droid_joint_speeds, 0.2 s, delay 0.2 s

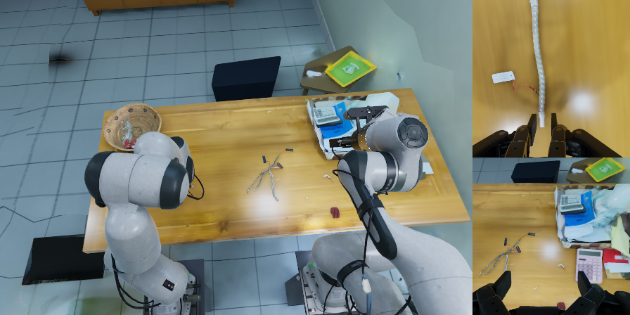R joints -2 -64 -9 -163 -5 128 -6, 351 -356 396, 48 1 -88, 1 -100 -1, 89. L joints -32 14 20 -152 -15 165 -84, 409 240 31, 0 2 -100, 100 -10 0, 24. Camera -130 39 1227, 48 -2 -88, -7 -100 -2

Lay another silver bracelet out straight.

[0.00, 0.00, 0.00, 0.00, 0.00, 0.00, 0.00, 0.00, -0.09, -0.14, -0.11, 0.01, 0.19, -0.14, 0.29, 0.73]
